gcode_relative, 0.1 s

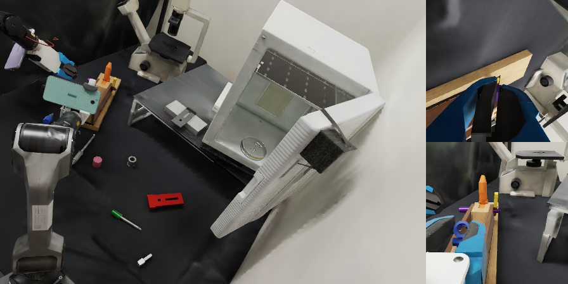R 464 74 137, 88 43 -19, 44 -90 1, 23. L 541 236 92, 67 -13 -73, 69 46 55, 0. Camera -174 -509 867, 74 13 -66, 47 -80 37

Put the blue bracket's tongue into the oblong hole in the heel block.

T1 G91 G1 X-0.4 Y0.8 Z-1.6 A0.0 B0.0 C0.0 S6.4
